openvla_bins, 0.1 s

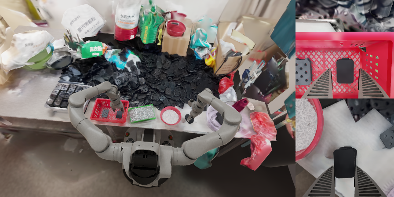R 389 185 1422, -6 55 83, 84 -42 34, 52. L -268 118 1463, -1 52 85, 99 9 -4, 70. Camera 1346, 1 -54 -84

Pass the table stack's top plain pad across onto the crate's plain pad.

119 123 116 124 117 148 101 134 119 113 131 135 124 153
